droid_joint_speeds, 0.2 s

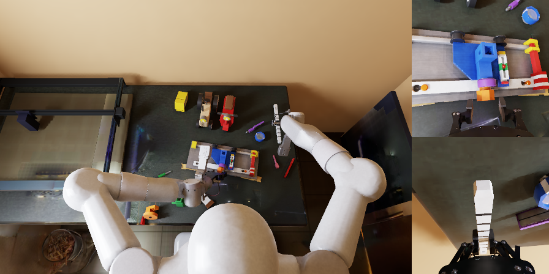R joints 88 31 -126 -53 -48 -29 17, 641 -290 46, 48 1 -88, 2 100 2, 14. L joints -79 34 119 -116 -124 -16 45, 390 3 63, 53 -38 -76, -18 -92 34, 41. Camera 36 52 1191, 42 0 -91, 0 -100 0

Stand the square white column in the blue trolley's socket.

[0.05, -0.01, 0.26, 0.07, 0.74, -0.40, 0.41, 1.00, 0.00, 0.00, 0.00, 0.00, 0.00, 0.00, 0.00, 0.40]
